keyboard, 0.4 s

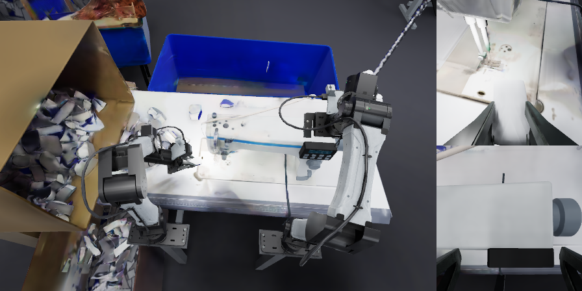R 311 593 423, 3 88 48, 100 -1 -6, 98. L -103 833 440, 82 56 13, 17 -2 -98, 30. Camera 905, 0 85 52, 100 0 0

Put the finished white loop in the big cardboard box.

L> a39 r23 w26 q13 x4
